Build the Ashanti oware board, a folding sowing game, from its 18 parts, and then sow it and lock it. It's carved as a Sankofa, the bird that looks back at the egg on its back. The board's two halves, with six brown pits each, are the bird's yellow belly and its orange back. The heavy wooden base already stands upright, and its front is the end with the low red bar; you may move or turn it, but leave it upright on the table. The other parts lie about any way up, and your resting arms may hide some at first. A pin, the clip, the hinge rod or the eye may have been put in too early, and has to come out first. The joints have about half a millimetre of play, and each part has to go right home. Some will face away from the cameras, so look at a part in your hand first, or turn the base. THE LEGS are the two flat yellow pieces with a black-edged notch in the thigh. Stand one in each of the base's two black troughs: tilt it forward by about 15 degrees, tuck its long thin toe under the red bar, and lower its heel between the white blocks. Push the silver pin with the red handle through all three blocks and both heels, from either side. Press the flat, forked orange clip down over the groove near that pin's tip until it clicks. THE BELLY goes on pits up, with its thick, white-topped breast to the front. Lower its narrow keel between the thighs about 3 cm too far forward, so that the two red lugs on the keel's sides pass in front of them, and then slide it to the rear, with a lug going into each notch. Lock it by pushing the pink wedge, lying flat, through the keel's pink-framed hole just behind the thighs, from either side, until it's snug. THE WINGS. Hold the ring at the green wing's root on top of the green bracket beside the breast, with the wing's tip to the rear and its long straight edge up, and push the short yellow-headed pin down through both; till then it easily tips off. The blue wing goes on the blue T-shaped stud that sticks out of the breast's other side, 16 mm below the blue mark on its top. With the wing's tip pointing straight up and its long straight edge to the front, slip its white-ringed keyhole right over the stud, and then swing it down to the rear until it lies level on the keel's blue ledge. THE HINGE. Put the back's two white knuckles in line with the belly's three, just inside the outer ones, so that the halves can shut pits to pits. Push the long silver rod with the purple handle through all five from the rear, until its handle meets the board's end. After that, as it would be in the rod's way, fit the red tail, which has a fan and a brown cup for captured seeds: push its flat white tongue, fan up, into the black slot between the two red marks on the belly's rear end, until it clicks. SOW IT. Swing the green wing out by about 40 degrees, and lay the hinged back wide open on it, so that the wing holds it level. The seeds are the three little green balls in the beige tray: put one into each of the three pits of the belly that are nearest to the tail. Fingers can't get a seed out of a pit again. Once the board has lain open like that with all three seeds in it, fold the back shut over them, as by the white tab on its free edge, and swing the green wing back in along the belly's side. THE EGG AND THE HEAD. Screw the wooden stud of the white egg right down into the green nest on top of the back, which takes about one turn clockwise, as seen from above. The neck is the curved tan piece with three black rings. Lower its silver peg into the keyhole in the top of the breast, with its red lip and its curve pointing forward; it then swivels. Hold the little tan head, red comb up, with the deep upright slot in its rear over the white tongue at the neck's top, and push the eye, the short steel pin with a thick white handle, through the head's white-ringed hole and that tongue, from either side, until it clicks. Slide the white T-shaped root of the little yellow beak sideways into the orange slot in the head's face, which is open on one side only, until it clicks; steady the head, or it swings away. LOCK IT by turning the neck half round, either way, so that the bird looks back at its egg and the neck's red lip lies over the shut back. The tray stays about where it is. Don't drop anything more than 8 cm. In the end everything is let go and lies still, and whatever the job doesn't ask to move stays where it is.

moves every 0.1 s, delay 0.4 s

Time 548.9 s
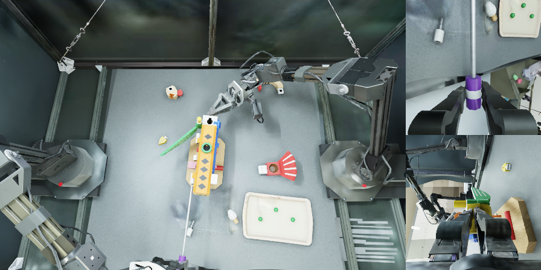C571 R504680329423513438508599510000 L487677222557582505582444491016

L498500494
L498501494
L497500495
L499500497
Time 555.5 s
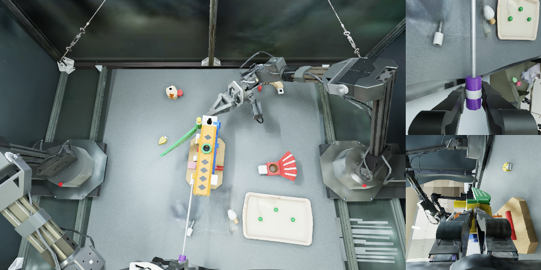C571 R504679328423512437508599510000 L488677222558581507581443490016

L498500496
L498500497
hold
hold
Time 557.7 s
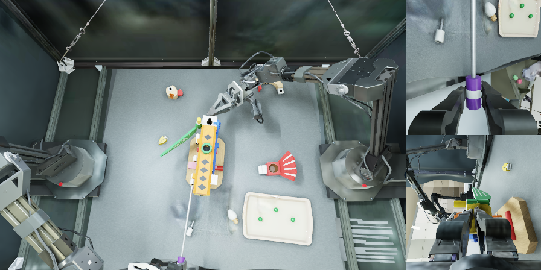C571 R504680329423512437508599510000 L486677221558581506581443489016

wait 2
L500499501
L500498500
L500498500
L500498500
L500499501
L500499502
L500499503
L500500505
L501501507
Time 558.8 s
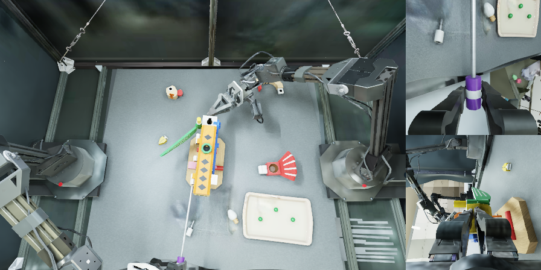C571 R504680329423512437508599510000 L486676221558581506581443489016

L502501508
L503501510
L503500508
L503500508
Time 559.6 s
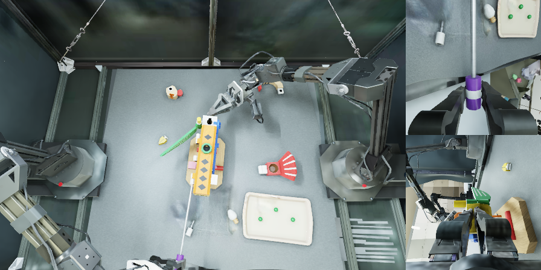C571 R504680329423512437508599510000 L486676222558581505581443489016

L503500505
L502500504
L501500502
hold
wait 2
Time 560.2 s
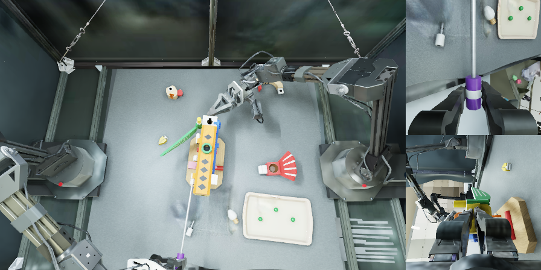C571 R504680329423513437508599510000 L486676224558581505581443489016

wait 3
L501501499501500500490
L501501499
L502502499502499500490
L503502499
L503504498502499500490
L504505498
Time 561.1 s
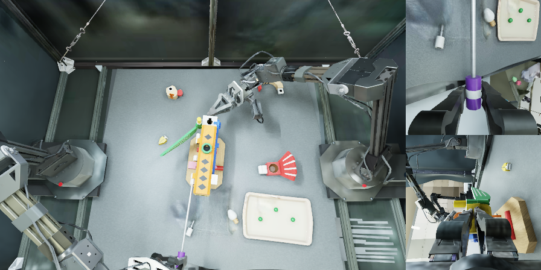C571 R504680329423513437508599510000 L487676224558581506581443490016

L504505497502499500490
L504505498
L504504500
L504503502
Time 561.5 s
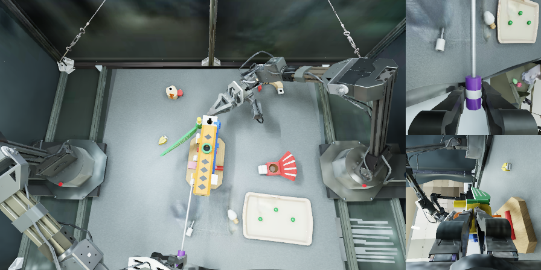C571 R504680329423513437508599510000 L487676225558581508582443489016

L504503504
L504503507
L504503509
L503502509
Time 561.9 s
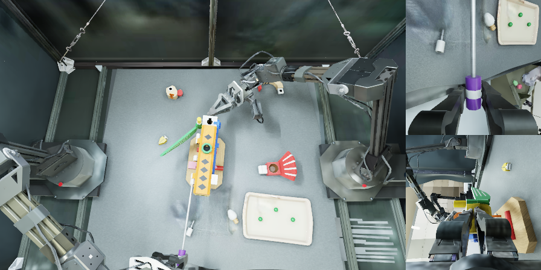C571 R504680329423513437508599510000 L487677225558581509582443489016

L502502508
L502502508
L502502508
L501502507
L501501504
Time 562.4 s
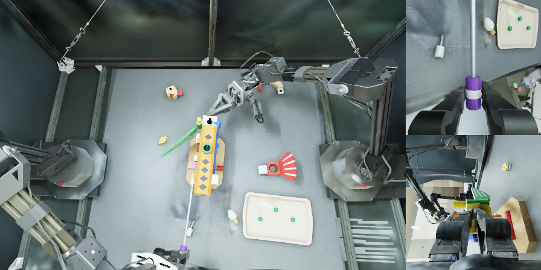C571 R504680329423513437508599510000 L488677228558581510582443489016

L501501502
hold
L501502500
L501502500
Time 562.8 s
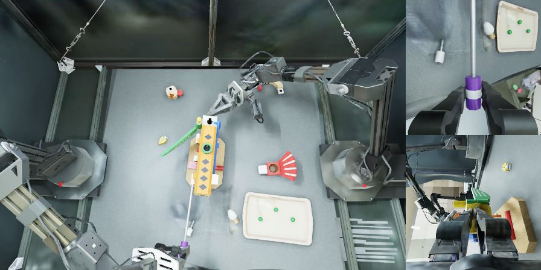C571 R504680329423513437508599510000 L489677231558581510582443489016

L500502501
hold
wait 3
L502501503501499500490
L504501507
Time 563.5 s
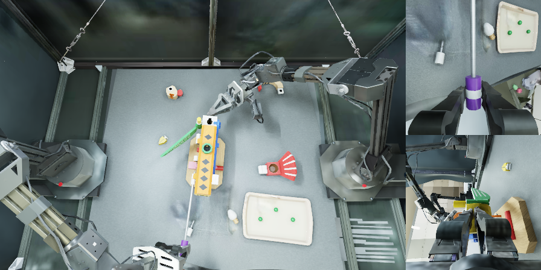C571 R504680329423512437508599510000 L489677231558581510582443489016

L505501510
L505500513500498500490
L503500514
L502499513
L502499514
L502499514
L501499509
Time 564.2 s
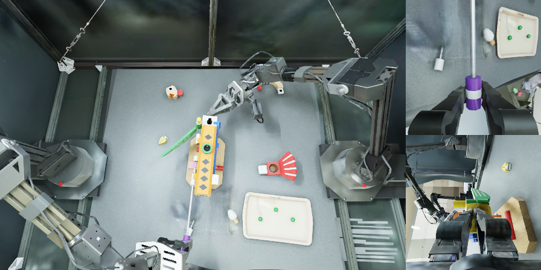C571 R504680329423512437508599510000 L490678235557581511582444490016

L501500508
L500500507
L501500510
L501500510
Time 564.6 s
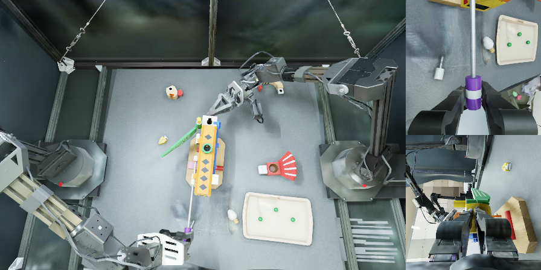C571 R504680328423512437508599510000 L491678240557581511582444491016

L501500508
L501500508
L501500509
L501499507
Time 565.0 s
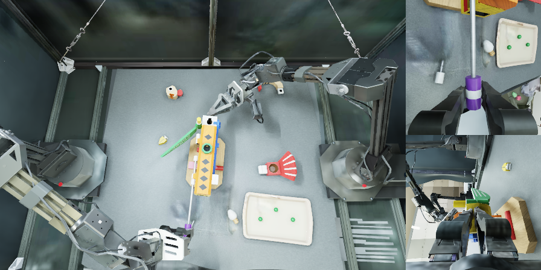C571 R504680329423512437508599510000 L491678242557581511582443491016

L500500504
hold
hold
hold
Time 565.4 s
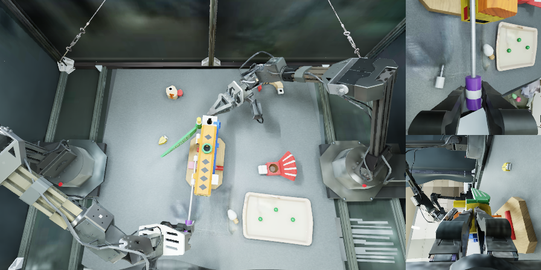C571 R504680329423512437508599510000 L491678244557581511582443491016

L501499506
L501500511
L502499515
L502500516501499500490
L502500514
L501500512
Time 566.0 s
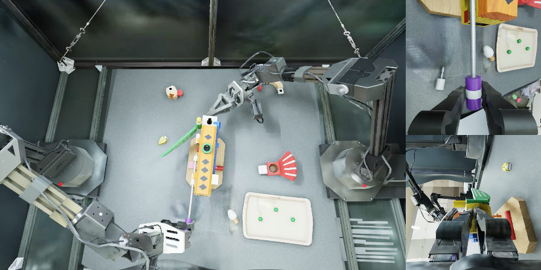C571 R504680329423512437508599510000 L491678246557581511582443491016

L501501512
L502500512
L502501512
L502501513
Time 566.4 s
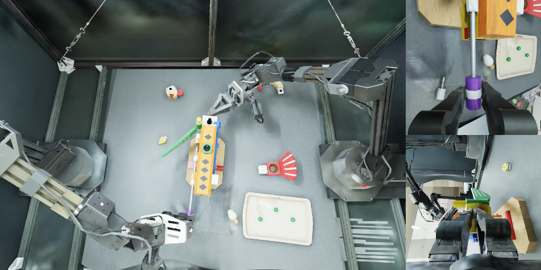C571 R504680329423512437508599510000 L492678251557581512582444491016

L502501513
L502500513
L501500508
L501500507
